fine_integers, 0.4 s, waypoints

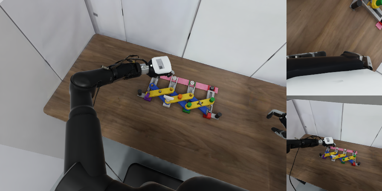R 415 -347 132, 14 31 -94, 79 53 30, 37, tips -47 130 169, -44 183 167, -39 122 101, -55 121 97, -76 122 92. L 546 144 61, 19 -11 -98, 35 -92 17, 37, tips 30 129 177, 28 182 175, 27 120 107, 46 120 106, 67 124 106. Camera 56 99 807, 42 13 -90, 31 -95 0
41506,-34746,13206,-14077,-27360,-5448,3729,-4723,13004,16944,-4375,18263,16694,-3916,12190,10053,-5525,12137,9655,-7600,12159,9164,54575,14437,6137,29339,5633,2526,3652,2960,12939,17672,2783,18226,17507,2743,12026,10692,4623,11965,10635,6653,12395,10571

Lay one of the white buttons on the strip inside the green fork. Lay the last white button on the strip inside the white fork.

41502,-34745,13197,-14073,-27362,-5444,4549,-4714,13038,16934,-4373,18250,16692,-3916,12190,10052,-5525,12137,9654,-7600,12159,9164,47972,28232,11376,26963,9699,397,4391,2949,12997,17654,2778,18194,17502,2742,12027,10690,4623,11965,10634,6652,12395,10569
